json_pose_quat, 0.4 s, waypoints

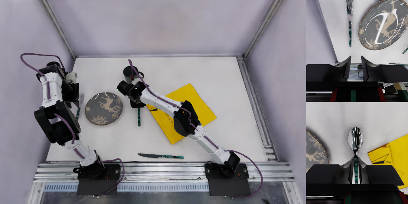R 357 125 31, 47 1 -88, 5 -100 1, 14. L 301 443 142, 15 0 -99, 8 -100 1, 36. Camera -169 26 956, 51 2 -86, 0 -100 -2
{"right": {"position": [0.357, 0.125, 0.031], "rotation": [0.000, -0.970, -0.026, -0.242], "gripper": 0.014}, "left": {"position": [0.301, 0.443, 0.142], "rotation": [0.001, 0.996, 0.042, 0.074], "gripper": 0.036}}

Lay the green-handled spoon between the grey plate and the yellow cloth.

{"right": {"position": [0.369, 0.117, 0.033], "rotation": [-0.001, -0.966, -0.003, -0.258], "gripper": 0.000}, "left": {"rotation": [0.000, 0.997, 0.039, 0.074], "gripper": 0.037}}
